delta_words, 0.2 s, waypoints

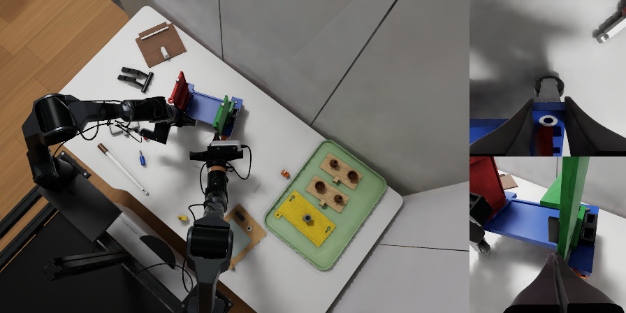R -60 1100 305, -3 43 90, 100 1 3, 0. L -195 1130 380, 8 97 23, -95 1 32, 30. Camera 1191, 0 98 22, 100 0 0

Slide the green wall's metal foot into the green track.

R right 5 away 14 tipaway 0 L right 0 close 30
